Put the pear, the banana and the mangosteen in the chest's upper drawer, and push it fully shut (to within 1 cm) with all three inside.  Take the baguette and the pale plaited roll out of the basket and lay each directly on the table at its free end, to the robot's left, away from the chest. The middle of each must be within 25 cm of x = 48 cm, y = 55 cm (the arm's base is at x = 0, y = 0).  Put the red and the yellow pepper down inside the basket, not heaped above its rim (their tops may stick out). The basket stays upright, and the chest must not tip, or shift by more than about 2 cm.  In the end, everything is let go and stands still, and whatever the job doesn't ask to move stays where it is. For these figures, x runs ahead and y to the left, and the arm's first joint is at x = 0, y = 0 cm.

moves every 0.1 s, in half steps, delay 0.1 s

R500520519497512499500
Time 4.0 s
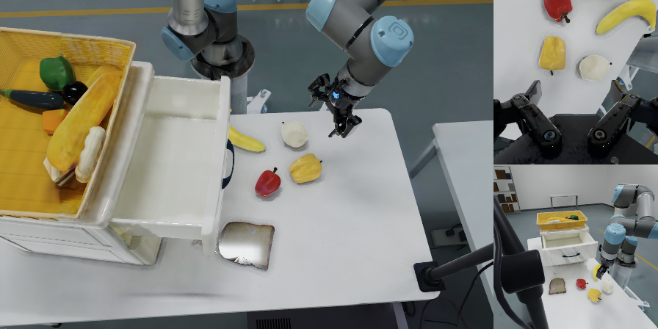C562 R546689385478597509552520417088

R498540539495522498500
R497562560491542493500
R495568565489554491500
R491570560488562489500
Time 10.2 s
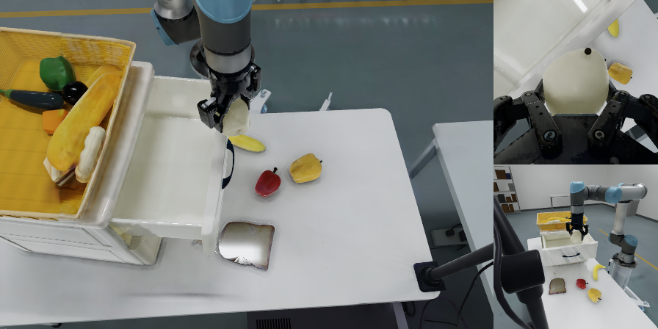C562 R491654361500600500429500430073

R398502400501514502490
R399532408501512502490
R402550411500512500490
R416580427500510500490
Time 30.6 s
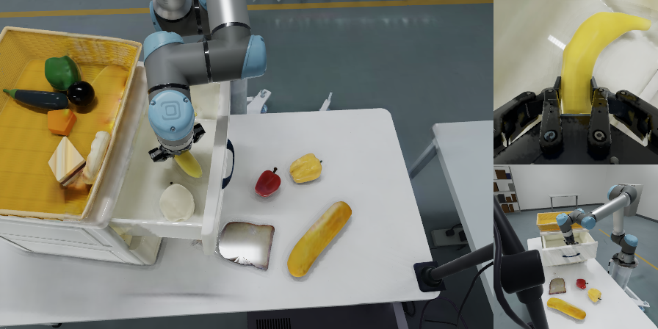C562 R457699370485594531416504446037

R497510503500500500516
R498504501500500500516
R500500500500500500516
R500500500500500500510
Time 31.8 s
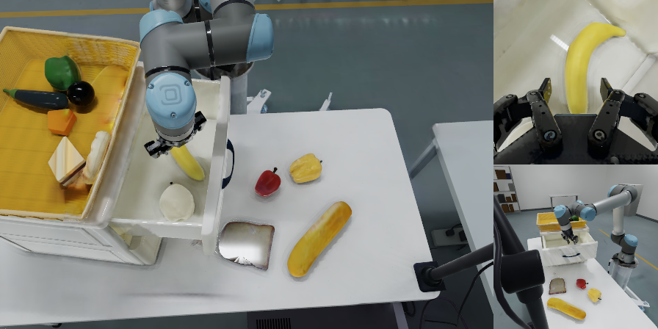C562 R459681365483594530420505440070

R504348501496468501500
R496346508496464501500
R473356520498462501500
R456364526496462499500
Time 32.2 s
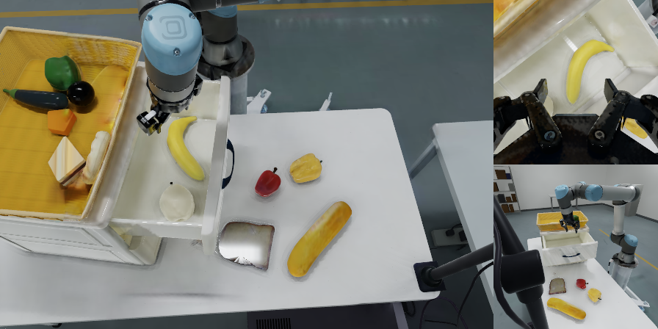C562 R459653365477594524435503424075

R424396532497464499500
R408418534496466499500
R380462533498468501500
R367486531496468501500
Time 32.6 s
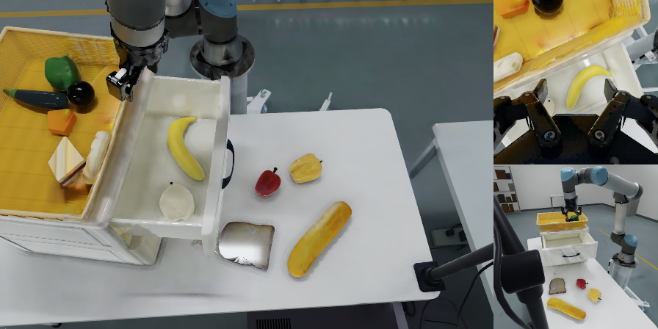C562 R446635371473595516454502411075

R371520525498474501500
R388530519497478499500
R437526509500490500500
R474510505
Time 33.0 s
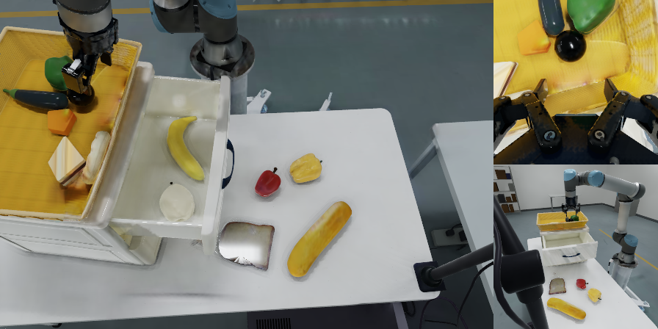C562 R424638375471595511468501405075

hold
hold
hold
R477512501497494499500
R454524503497488499500
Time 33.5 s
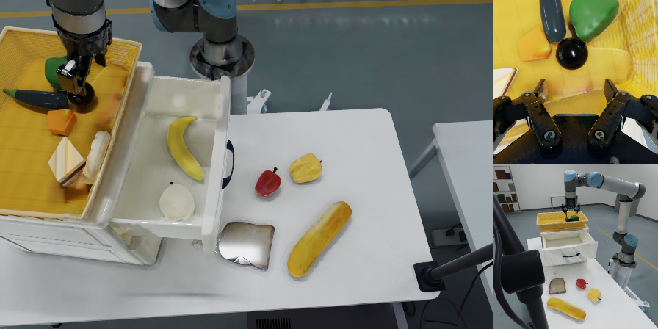C562 R422639375470595510469501405075

R449542507500490500500
R466550505
R479554505
R481550507
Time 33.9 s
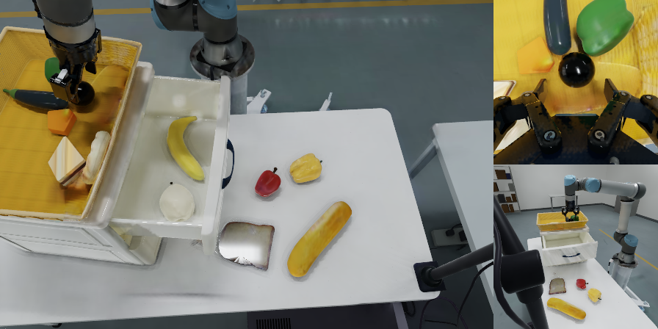C562 R415646376470595509474501403075

R485540505
R487536505
R491526503
R492522503
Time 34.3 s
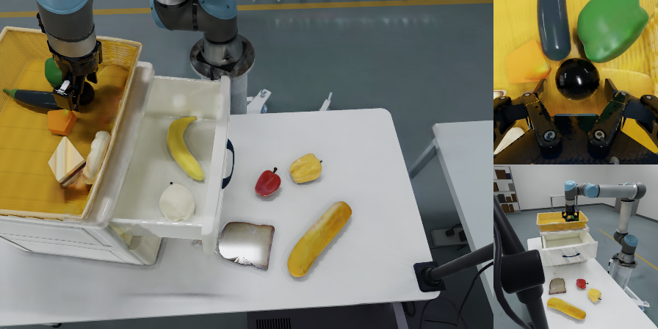C562 R412654376470595509474501403075

R496510501498498501460
R496506501498498501460
R499500503500500500460
R499500503500500500460
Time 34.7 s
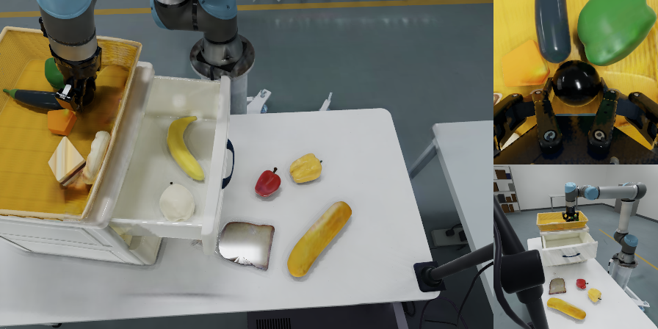C562 R412656376470595508475500403058

R499502503500500500460
R498502501500500500460
R498502501502502499460
hold
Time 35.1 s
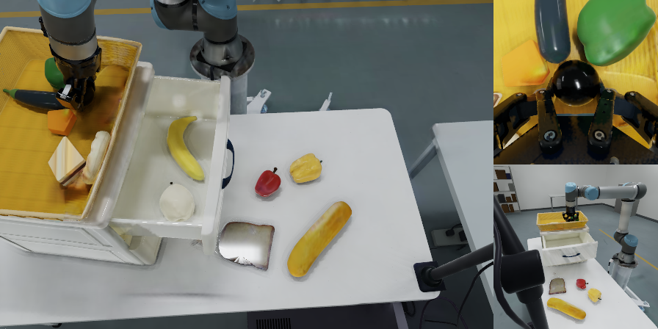C562 R412656377470595508475500403051

R502488499
R504472501
R510450499
R512440498
